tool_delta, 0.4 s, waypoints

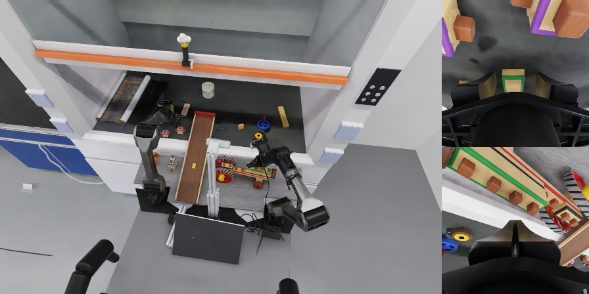R 180 977 609, -24 88 40, -89 -4 -45, 0. L -295 1090 977, -7 82 57, -99 -1 -10, 57. Camera 1108, 1 82 58, 100 -1 0

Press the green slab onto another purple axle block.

R500500500500500500500 L492498505502498499461
